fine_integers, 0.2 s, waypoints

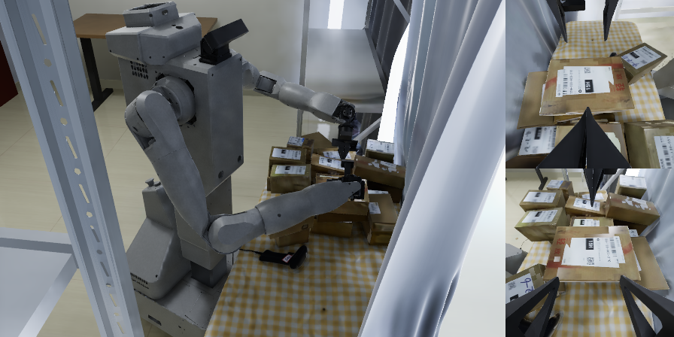R 487 222 267, -33 69 -64, 91 42 -1, 89. L 421 380 275, 27 -70 -67, -94 -35 -1, 0. Base. Camera 866 -1022 1225, -44 70 -56, 85 53 0
48745,22223,26738,-12576,-19698,-5797,8890,42085,38000,27546,20617,-14377,9269,0,0,0,0

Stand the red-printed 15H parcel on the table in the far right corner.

49634,21034,26616,-12909,-19815,-5897,8890,41891,39236,27305,20959,-14472,9049,0,-12,-2,3
